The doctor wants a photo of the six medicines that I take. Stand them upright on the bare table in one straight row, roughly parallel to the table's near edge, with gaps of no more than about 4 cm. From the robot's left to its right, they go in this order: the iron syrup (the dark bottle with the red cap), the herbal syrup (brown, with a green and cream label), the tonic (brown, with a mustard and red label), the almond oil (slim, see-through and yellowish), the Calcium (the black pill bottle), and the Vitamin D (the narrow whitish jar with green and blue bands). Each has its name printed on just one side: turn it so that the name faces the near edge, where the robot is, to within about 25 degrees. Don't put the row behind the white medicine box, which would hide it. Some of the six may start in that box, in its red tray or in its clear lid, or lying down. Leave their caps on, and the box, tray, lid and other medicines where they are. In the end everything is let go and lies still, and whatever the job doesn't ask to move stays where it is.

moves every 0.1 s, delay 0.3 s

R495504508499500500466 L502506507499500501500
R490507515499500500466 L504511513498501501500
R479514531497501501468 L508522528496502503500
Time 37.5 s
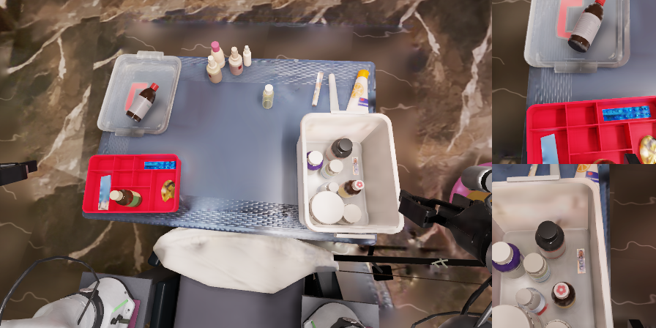C575 R578621266502588547600501493088e552574118 L379623284506589545600498492088e382573135

R470520546496502501478 L512531540494503505500
R460527562493503502488 L518543555490505508500
R454532574491504503500 L521551566487507510500
R451534583489504504500 L523555575484508512500
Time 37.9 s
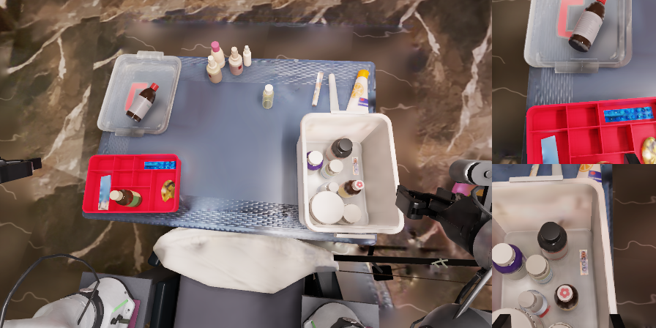C575 R574624270503589546600501493058e553569124 L380627288505590544600499491088e382567142

R450536588487505504500 L524558582481509513500
R449537591486505504500 L525560586479509514500
R448537592486506505500 L525561588478509514500
R448538593486506505500 L525562589478509513500
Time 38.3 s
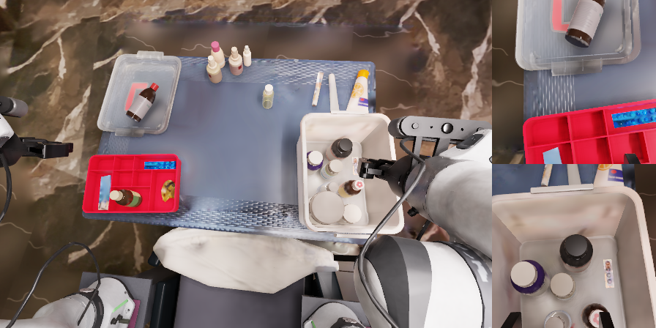C575 R560633288503592538599501489055e554555146 L385643303498595532598508483088e383553168

R449538593486506504500 L524562586477509513500
R451539591485506503500 L522560583478508512500
R453539589484506502500 L521557580480508511500
R454539588485506501500 L519552574483506510500
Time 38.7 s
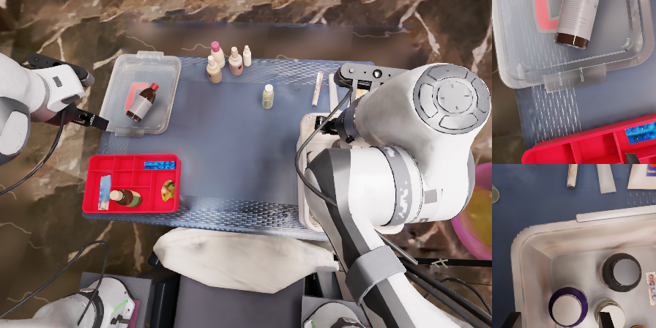C575 R544644311501597526599503484055e555548180 L392661325487598512594516469088e386549207

R454539587486506501500 L518548569485505508500
R456538581488506501500 L515542561487504507500
R459537576489505500500 L513537556489504506500
R465534567491504499500 L511531548492504505500
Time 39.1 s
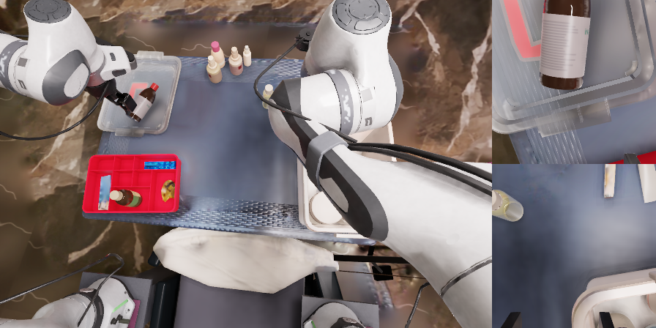C575 R529656334499599513598503479055e554555213 L397678344479598496590517459088e390560239

R470531561492504499500 L509526541495503504500
R478529551495504499500 L506520531496503503500
R484527543496503498500 L503515522497502502500
R492523530498502498500 L501507515498502502500
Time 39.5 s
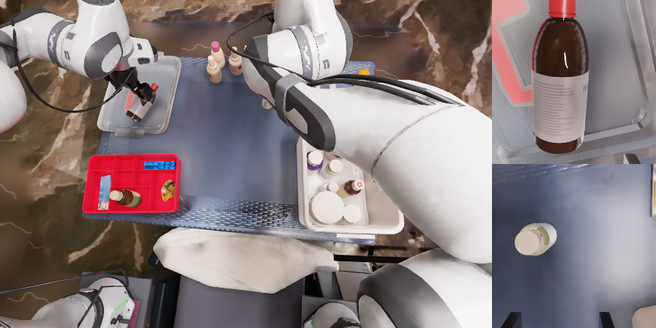C575 R517668351498600503597503476055e551571236 L401690357475596488588517456088e393575257

R497519520499502498500 L499501510499502502500
R501510512499502497500 L499496506499502502500
R503501507499501497500 L499494504499502502500
R503496505499501497500 L498494503499502502500
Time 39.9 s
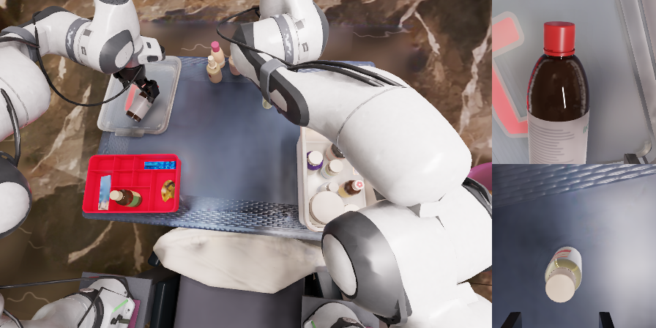C575 R511677360497600500597503475055e548584247 L402695361475596487588517455088e394582262

R503494503500501497500 L498494502499502502500
R504495502500501497500 L499496502
R504496501499501497500 L499498502
R503497501
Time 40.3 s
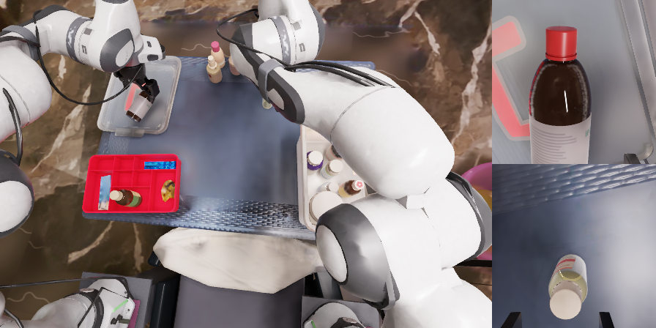C575 R511678362497600500597503474055e547587249 L402694362475596487587517455088e394583262

R502498502
R501500502
R501502501
hold
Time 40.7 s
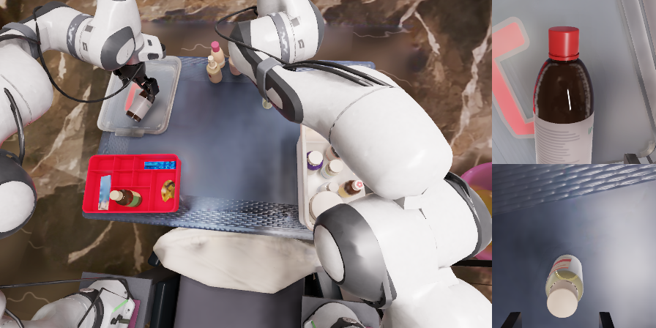C575 R512677362500600499596500474055e547588249 L402693362473596487587518454088e395583263

hold
hold
hold
hold
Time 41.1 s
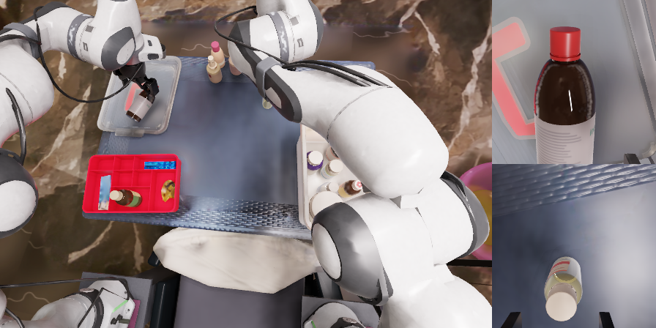C575 R512678362500600499596500473055e547588249 L401694362473595487587518454088e395584263

R499506499 L501507501498500501500
R499514499 L502514504496500502500
R499522499 L501524505493499504500
R498529500 L499532506490499505500
R498529501 L497535505490499506500
R498527503 L495535505492499505500
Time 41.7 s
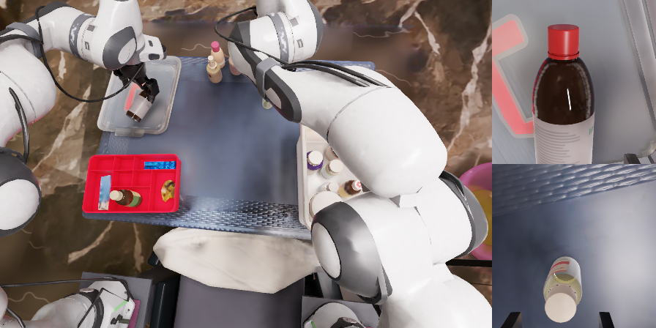C575 R512680362500600498596499473055e546589250 L401695362472595483587518453088e396587265

R499521503503500501500 L494530504495499503500
R499516502503500501500 L493524503
R500509502503500501500 L493516502
R500505501 L494511501
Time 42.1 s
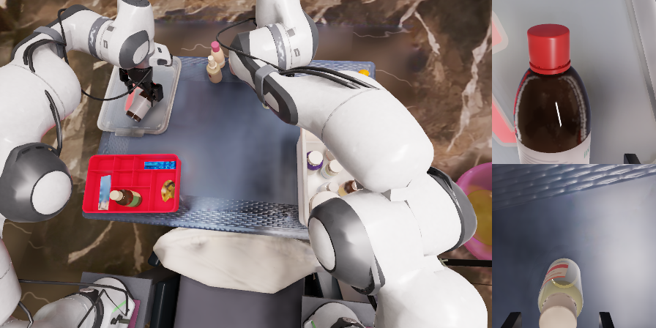C575 R512688362500600497596499474055e546592251 L400706361467591474586518453088e398597270

R500502501 L497506502
R500502501 L498503503
R500502500502500500460 L499502503
R500502500502500500460 L499502503
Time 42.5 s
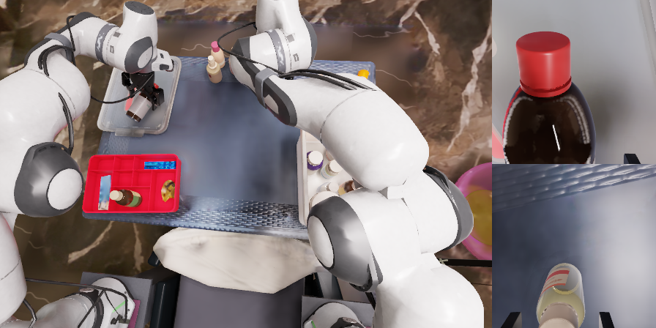C575 R512690362500600498596500474055e546593252 L398710360467590472586518453088e398602271

R500501499502500500460 L499502503
R500500499501500500460 L499502503
R501498498501500500468 L500502503
R501497497500500500474 L500502503
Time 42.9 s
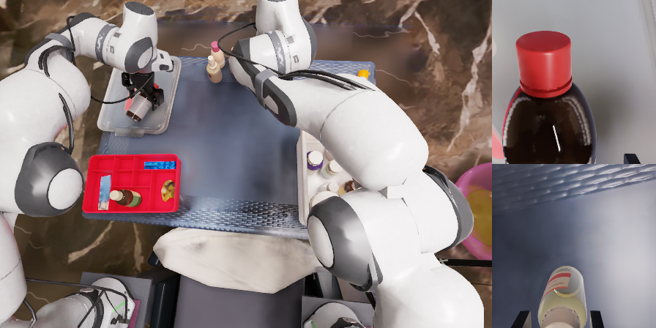C575 R512691363499600499596500474033e546593252 L398710360466590472586518453088e398602271

R501497497500500500474 L500502502
R501497498500500500474 L500502502
R500497500
R500498500
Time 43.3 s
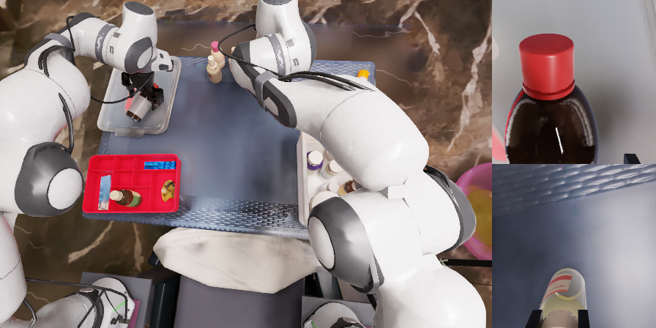C575 R512691362500600500596500474026e546592251 L398710361467590473586518453088e398602271

hold
hold
L501500500500500500460
L501500499500500500460
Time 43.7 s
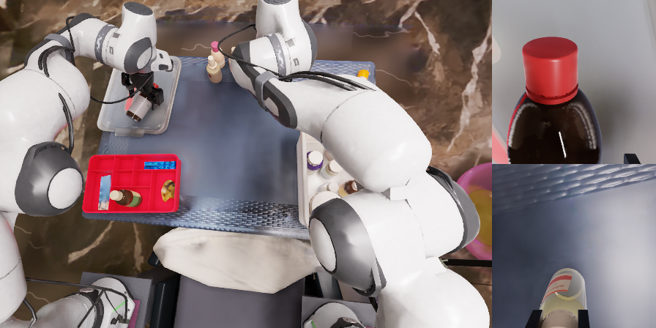C575 R512690362500600500597500474026e546591251 L398711361467590473586518453088e398602272

L501500499500500500460
L501500499500500500460
L501500499500500500460
L500500499500500500460
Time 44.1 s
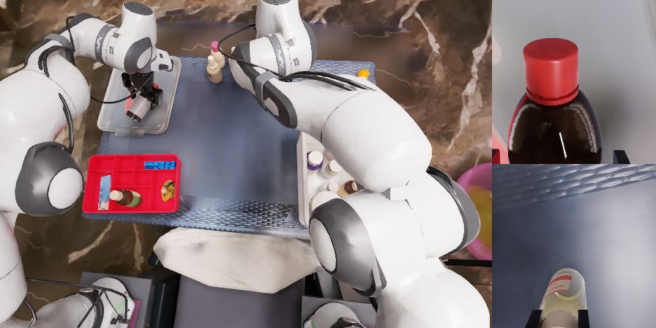C575 R512690362500600500596500474026e546591251 L398711361467591473586518453067e398602272

L500500499500500500460
L500500499500500500460
L500500499500500500460
hold
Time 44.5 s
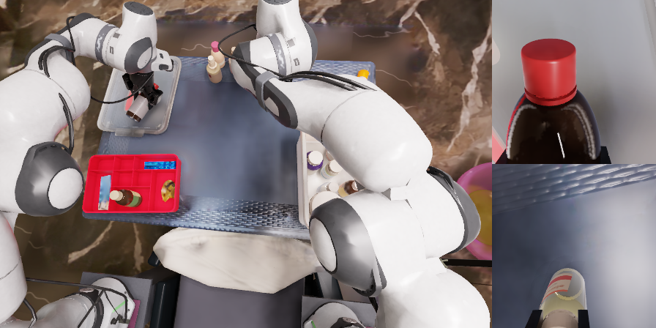C575 R512690362500600500596500474026e546591251 L398711361467591473586518453054e398602272

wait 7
R496494499500498500490
R493487497500496500490
R487485493500481500490 L500490499
R484484489500466500490 L500481499
R483486485499452499490 L506461497499501499490
R485490482499444498490 L510442495499502498490
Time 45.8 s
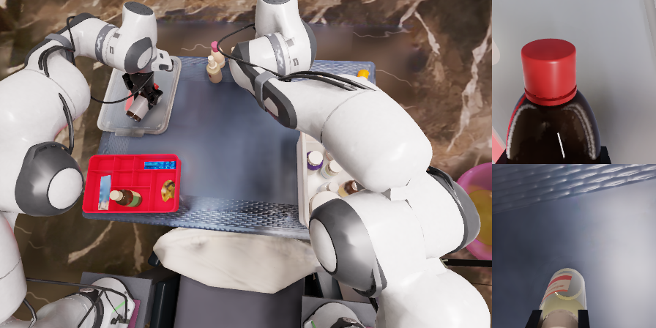C575 R510689362499600501598501478026e546591250 L398711362467591473586518453054e398602271

R488492480499440497490 L521434488495511483490
R490494480499438497490 L530434482491520469490
R492494481499437497490 L534445475490526457490
R492495482499437498490 L533456472491530452490
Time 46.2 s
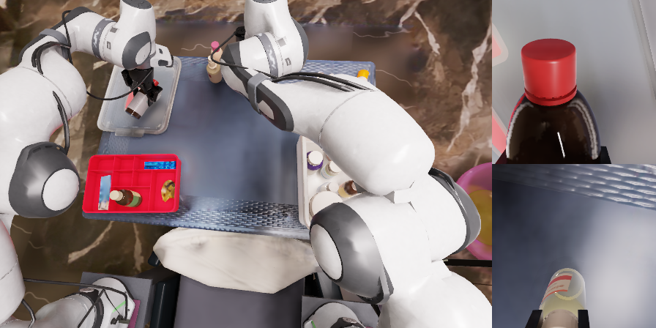C575 R503686359498600501596502529026e546589250 L402702363470592476585515449054e396597270

R493495482499436498490 L533467472495532449490
R493495483499436497490 L535475475500532448490
R492495483499436497490 L538481477505531447490
R492496483499437497490 L540483478509530447490
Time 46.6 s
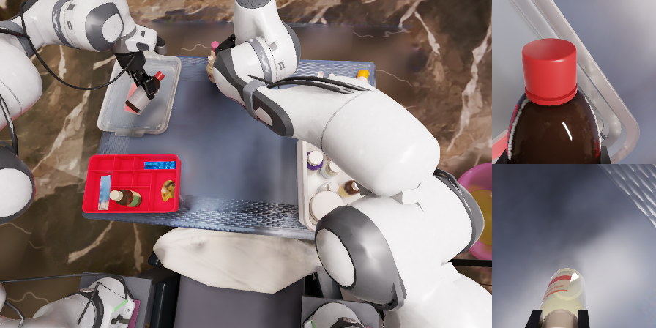C575 R498685355498600501560501580026e547588249 L412688359506596472564474427054e386588266

R491496482499438497490 L541486479514528446490
R491497482499439497490 L542488480517526446490
R492498482499444497490 L541497483519522448490
R492499483499449497490 L540505486520518451490
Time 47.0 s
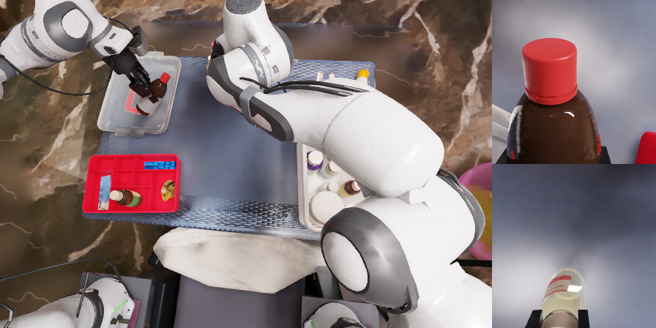C575 R493685352498600501500499600026e548587249 L423684353546583469517458411054e372585264

R493502484499460497490 L534515492519514456490
R492504485499468498490 L528521496517510460490
R496508488499479498490 L519524501513506469490
R498511491500488498490 L513525505510503476490
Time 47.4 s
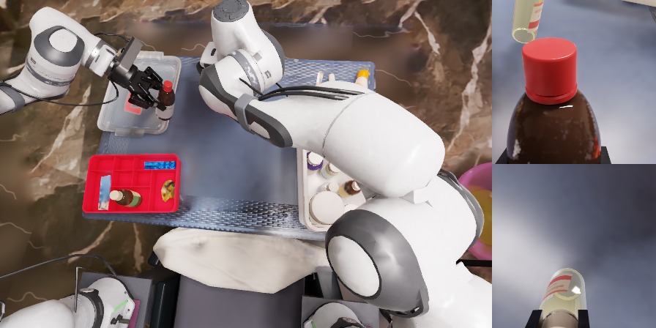C575 R487685348499600501450499586026e549586248 L434685347574559469478478405054e361590263

R502509496500493499490 L508520508506500484490
R503506499500496499490 L506515511503499490490
R503503502501497500490 L504505512501498493490
R503502503 L504498511500498495490
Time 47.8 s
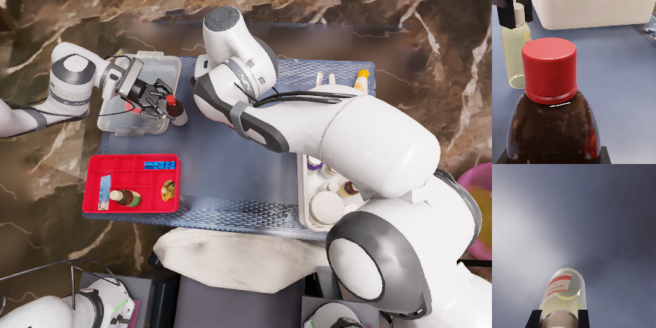C575 R485688344500600499437501578026e548586248 L438695344585544470468497405054e354601266

R503502503 L503495510499498496490
R504501503 L503494509499498497490
R503501502 L502495509499498497490
R502500501 L502496508499498497490
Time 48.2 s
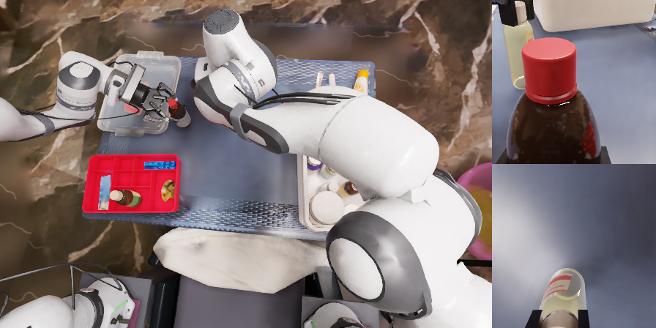C575 R485688344500600499436500577026e549586248 L438698345586541471468500405054e353605267

L502498506
L501499503
L501501501
hold
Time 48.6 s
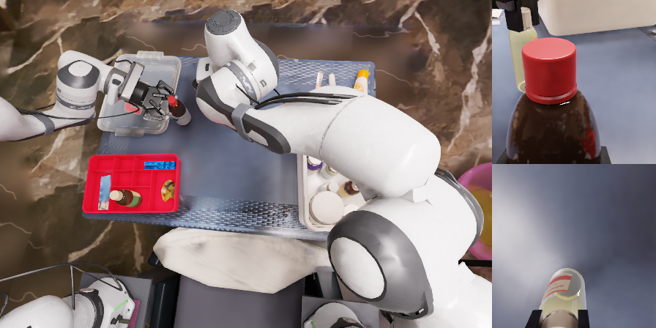C575 R486689345500600500435500576026e549586248 L438696347588540472470500405054e353605267

hold
hold
L499500499
L498499499
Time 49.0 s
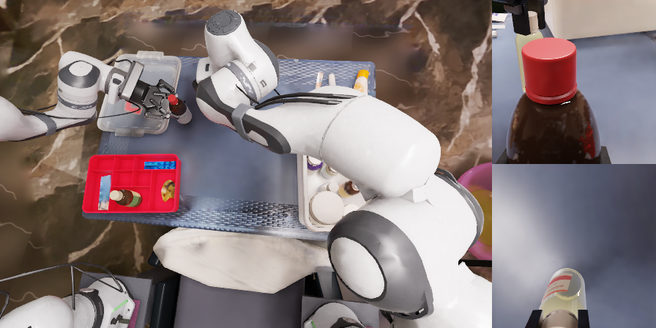C575 R486689345500600500435500576026e549586248 L439697347588538472470500405054e353606268

hold
hold
hold
hold
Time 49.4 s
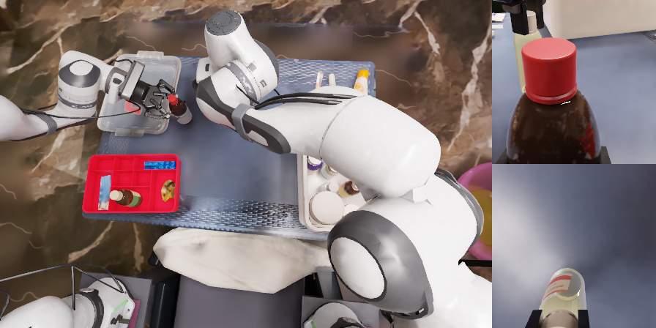C575 R486689345500600500435500576026e549586248 L439697347588538472469500405054e354606268

hold
R500501499 L500501499
R500503498 L500502499
R500505498 L500504499
R500506498 L500505499
R500505499 L500505499
R501503500 L501504499
R501502501500501499524 L501503499500500500524
R501501502500501499524 L502502499500500500524
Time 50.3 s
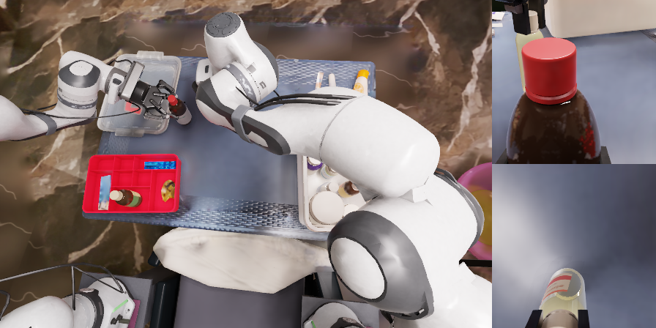C575 R486690344500600500434500575026e549586248 L438697347588539472469500405054e354606268

R501501502500501499524 L502502500500500500524
R501501501500501499517 L501503500500500500519
R501501501500501500508 L501503500500500500510
L500503500
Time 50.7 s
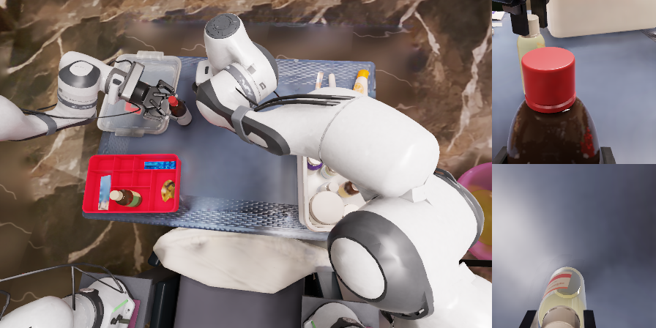C575 R486690344500600500434500575042e549586248 L438697347588538472469500405068e354606268

L500503500
L500503500
L500503500
L500503500
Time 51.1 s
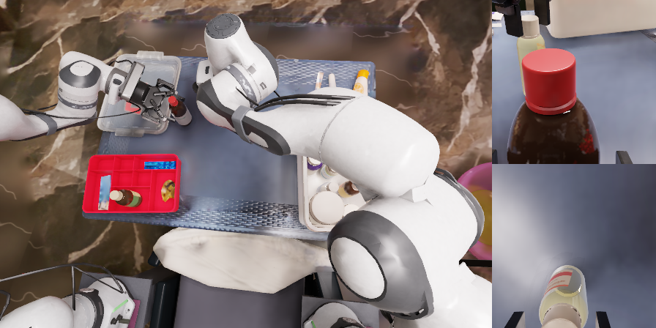C575 R486690344500600500435500576050e549586248 L439697347588538472469500405079e354607268

L500502500
hold
hold
hold
hold
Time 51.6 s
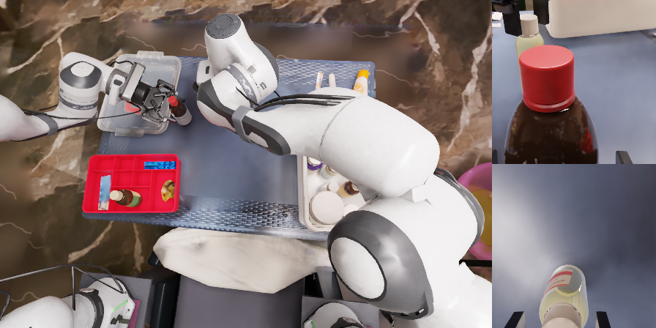C575 R486690344500600500435500576050e549586248 L439698347588538471469500405079e354607268

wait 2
R499491500 L491497504
R499481500 L482493506
R504464496500507500500 L470485498495497506500
R510449491499513500500 L460478486489495511500
R527441476498528499500 L455472466478489521500
R544439463497539499500 L455468449470483530500
R559448451496550499505 L460467437465476537476
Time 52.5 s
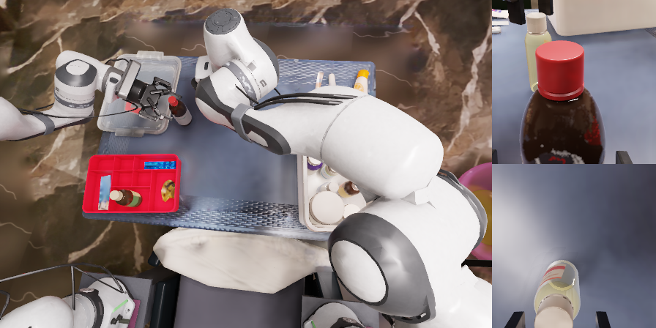C575 R485684346499600502439498579050e550582246 L433696349588540474473498404079e353603266

R569457442496556498505 L465469432464470541476
R571468438496559498500 L470474430465465543479
R569476437497561498500 L471478429466461543488
R564482439499562498500 L473482431469457543500
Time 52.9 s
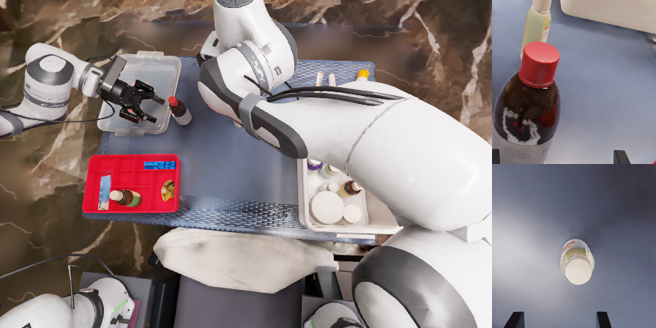C575 R497666339498600501480498598055e553570235 L422688340580555475496463407067e355585257

R561486442499562498500 L474483433472454542500
R558488443500562499500 L476483434476451540500
R556489445500562499500 L476483435479449538500
R555491446500562499500 L475484435483447537500
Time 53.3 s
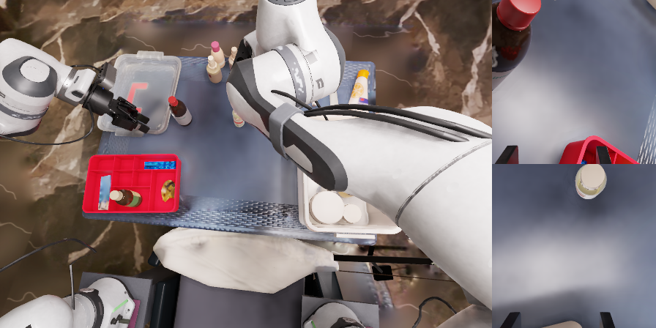C575 R516659326499600499543501590055e556557219 L416682325562576479547443432055e368563240

R554492447500562499500 L473484434486446536500
R554493447500562499500 L470485433489446535500
R554495447501562499500 L468485432492446534500
R555497447501562499500 L468486434496449531500
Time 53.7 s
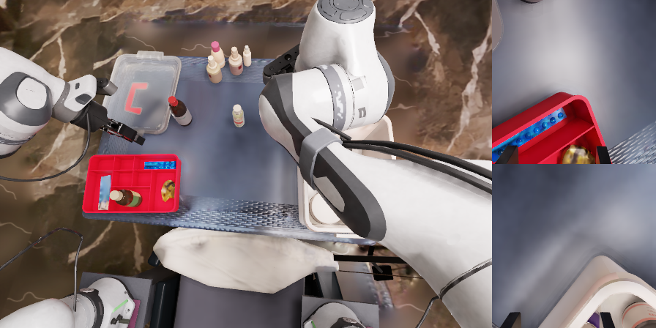C575 R533655314499600499589501546055e555550203 L413676311541590487588457479055e383551219

R556499446500562499500 L469488436499452529500
R556503446500559499500 L469491441502459525500
R555507447500557499500 L469492444503464522500
R550514450500550499500 L471495448504472518500
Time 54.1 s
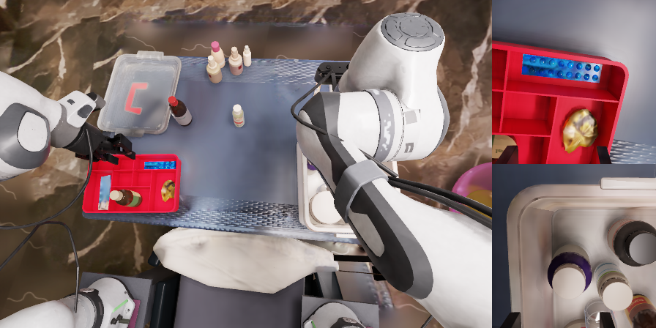C575 R550653302499600500598501482055e554547189 L408671295520598492594483529055e396548196

R546520453500545500500 L473497451503477514500
R536529460500537500500 L479504460502485510500
R528536467500531500500 L483509468501490506500
R516539476500522499500 L489510477500494504500
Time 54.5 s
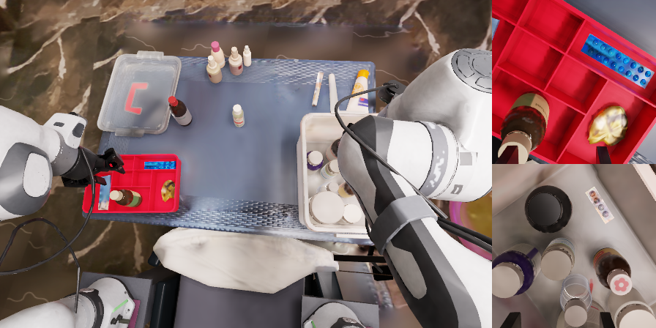C575 R567655290499600500574501433055e552547179 L402668283505600498583497555055e406552176

R508540484499516499500 L493509483500495502500
R502535489499509500500 L495507488500496501500
R499531494498505500500 L497506490500496501500
R498522496 L497506491500496501500
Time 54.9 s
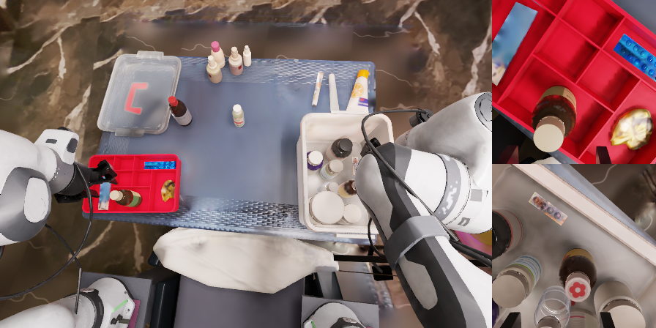C575 R575664283500600502553502415055e551547176 L399669277500600500581500559055e409555167

R498515497 L497506491500497501500
R499510497 L497505493500497501500
R499507497 L498503495
R499506497 L499501498
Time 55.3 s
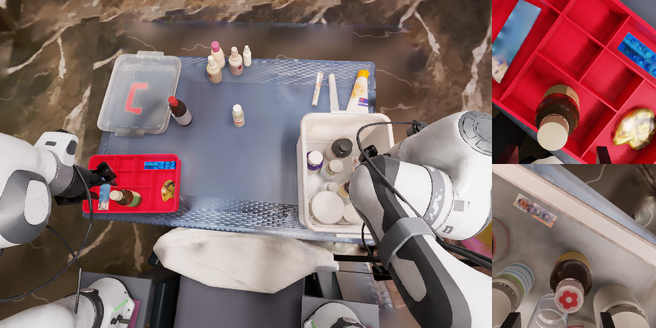C575 R575670282500600502549502413055e552547178 L399670276501600500580500561055e410556166

R499506497
R499504498
R500503498
R500501499
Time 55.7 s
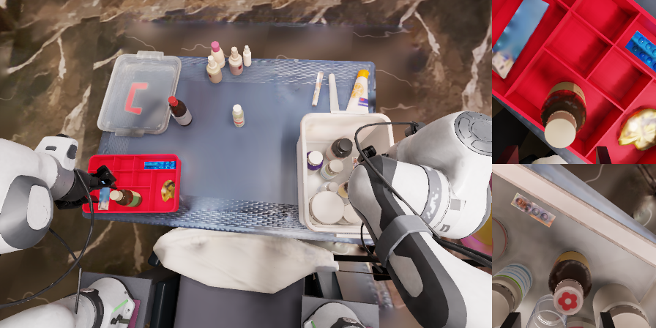C575 R575671282500600501549501413055e552547179 L398670275500600500578500562055e411557165

hold
hold
hold
R500507500500501500500
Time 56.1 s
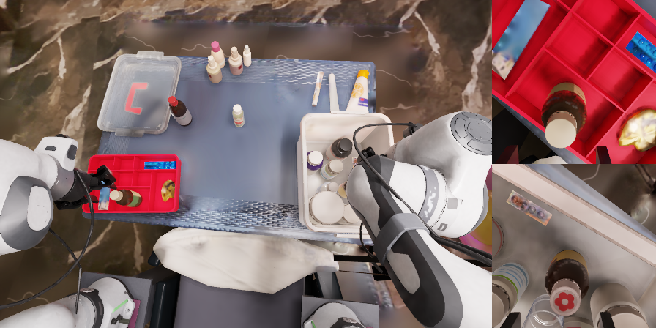C575 R575672281500600500549500413055e552547181 L398670275499600500578500562055e411557164

R500515500501502500500
R501524500501504500500
R501530499500505500500
R501530499500504500500
R502528501
R502522501
R502517501
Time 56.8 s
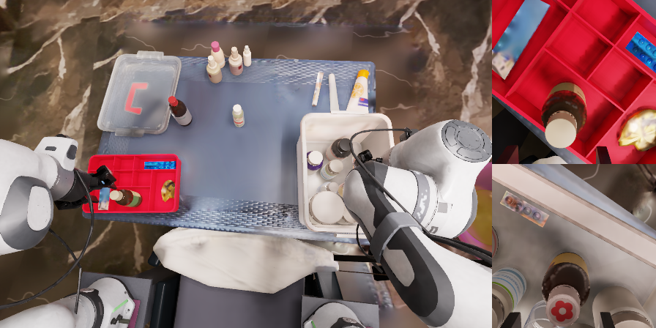C575 R575679281500600501546501411055e553547184 L398670275499600500578500562055e411557165

R503511501
R503506501
R504502501
R504501500 L500499502
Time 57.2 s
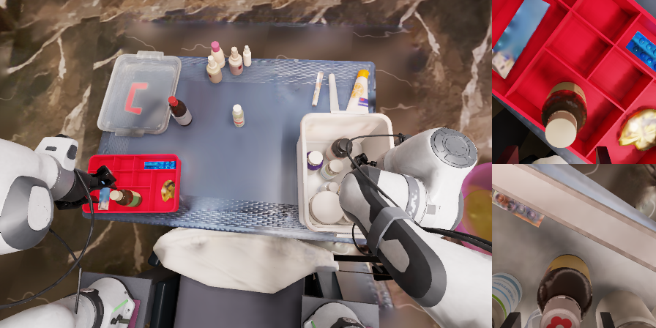C575 R574685281498600501544501410055e556547188 L398671275500600500578501562055e411557165

R504500500500499498460
R503500500500499499460
R502500500500500499460
R501501500500500500460
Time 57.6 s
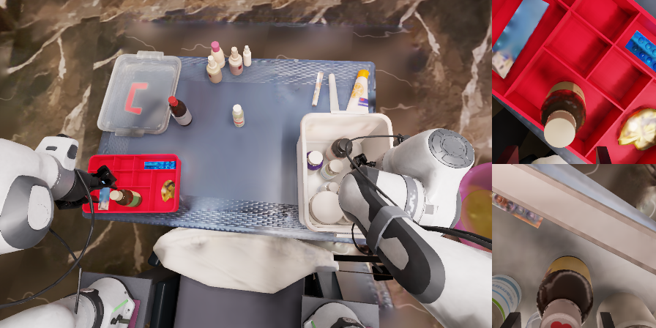C575 R575686281499600501545501410053e556547189 L399670275500600500578500562055e411557165

R501501500500500500467
R500501500500500500474
R500501500500500500474
R500501500500500500474
